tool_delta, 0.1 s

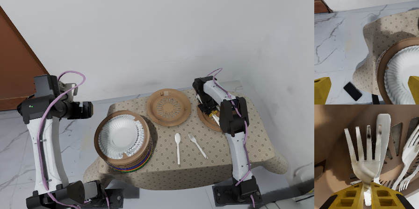R 299 921 543, 40 90 -15, 86 -31 40, 8. L -330 625 387, -3 87 50, 100 1 5, 94. Camera 943, -1 83 55, 100 1 0

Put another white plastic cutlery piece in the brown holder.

R500499501500500500492 L500500500
